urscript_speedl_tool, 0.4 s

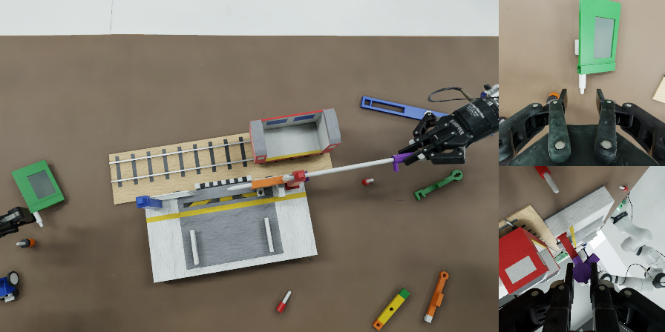R 340 704 130, -80 43 -42, 15 -53 -83, 18. L -500 787 -10, 6 99 13, 87 -11 48, 42. Camera 873, 1 99 15, 100 -1 0

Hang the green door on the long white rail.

speedl(in_tool([0.000, 0.000, 0.000, 0.00, 0.00, 0.00]), a=5) # right
rq_move(254) # right
speedl(in_tool([0.001, 0.000, -0.001, 0.00, 0.00, 0.00]), a=5) # left
rq_move(131) # left
